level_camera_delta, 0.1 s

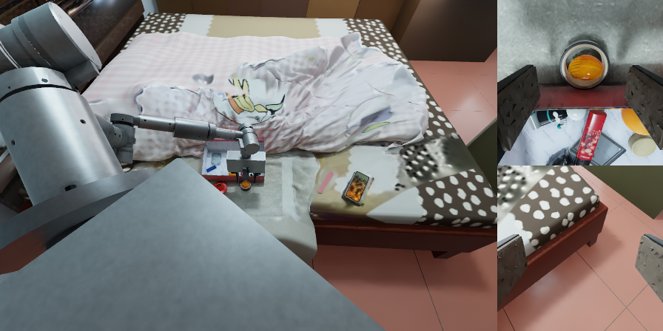R 778 642 187, 50 68 54, 73 0 -68, 78. L -11 854 574, -1 100 0, -100 -1 4, 63. Base. Head 42 53. Camera 914, 0 80 60, 100 0 0

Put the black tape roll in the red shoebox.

R500500500500500500500 L498521499499501500501 B500500500 E500500
